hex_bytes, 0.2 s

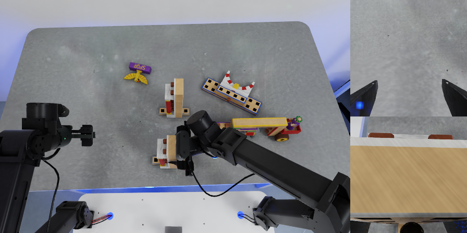R -15 722 192, -70 71 -1, -1 0 100, 63. L -310 649 232, 0 90 43, 100 0 -1, 74. Camera 847, 0 91 41, 100 0 0

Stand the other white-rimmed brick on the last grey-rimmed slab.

8008008008008008001E580080080080080080026B
